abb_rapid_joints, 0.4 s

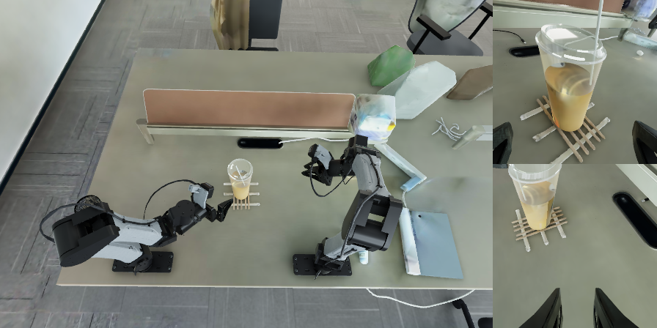R joints -16 87 63 -60 -51 -81, 297 -256 171, 27 74 -62, 93 -36 -2, 27. L joints -58 75 8 51 -15 -19, 214 54 120, 72 -64 -27, -60 -76 24, 97. Camera -180 -26 992, 52 -1 -86, 1 -100 2
T_ROB_R: MoveAbsJ [-15.5,86.7,62.6,-60.0,-51.3,-81.3], vmax, fine, tool0;
T_ROB_R: g_MoveTo 27.5;
T_ROB_L: MoveAbsJ [-57.7,75.4,8.4,50.7,-15.2,-19.0], vmax, fine, tool0;
T_ROB_L: g_MoveTo 97.5;

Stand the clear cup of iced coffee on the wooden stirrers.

Stop;
